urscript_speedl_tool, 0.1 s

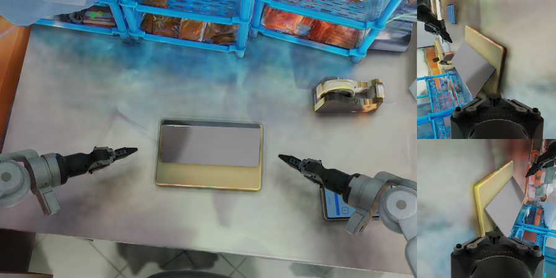R 173 1061 274, -74 45 49, -44 -89 14, 0. L -176 1063 292, 81 47 36, -48 87 -7, 0. Camera 1119, 0 96 29, 100 0 0

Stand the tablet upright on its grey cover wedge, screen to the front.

speedl(in_tool([0.042, -0.034, 0.094, 0.00, 0.00, 0.00]), a=5) # right
rq_move(255) # right
speedl(in_tool([0.051, 0.015, 0.126, 0.00, 0.00, 0.00]), a=5) # left
rq_move(255) # left
